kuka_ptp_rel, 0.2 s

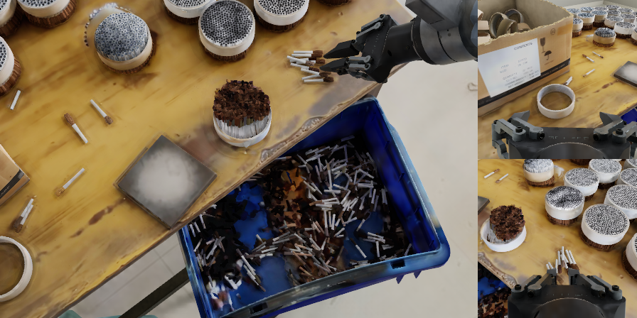R joints -25 30 -19 98 42 -38 -30, 524 -190 31, 39 51 -77, 80 -61 0, 17. L joints 108 -80 -73 -135 -14 34 44, 304 335 80, 79 -21 -57, -25 -97 0, 103. Camera 143 78 904, 31 -11 -95, -33 -95 0

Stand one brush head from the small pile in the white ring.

R: PTP_REL {A1 1.63, A2 2.81, A3 -0.94, A4 -1.93, A5 -1.18, A6 -0.91, A7 -0.06}
R: GRIP(12.5)
